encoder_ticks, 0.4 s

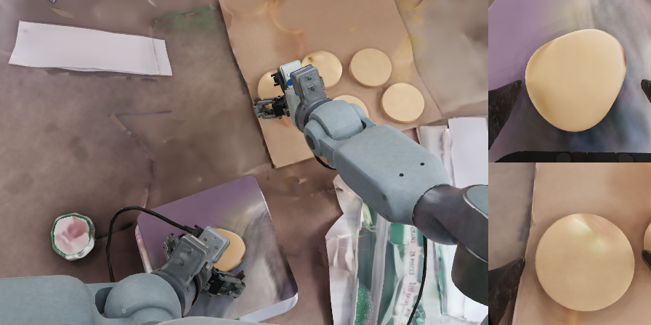R joints -18 82 -58 35 67 -11 5, 623 8 22, 55 33 -77, 51 -86 0, 101. L joints 45 -38 54 -118 -69 22 -49, 258 86 132, 41 -23 -88, -48 -88 0, 101. Camera 99 24 1192, 29 3 -96, 10 -99 0
1842,2983,1389,2452,2811,1928,2101,101,2561,1618,2659,705,1266,2296,1490,101

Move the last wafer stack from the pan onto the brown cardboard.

1844,2963,1392,2496,2813,1914,2122,101,2561,1627,2658,689,1261,2300,1484,101
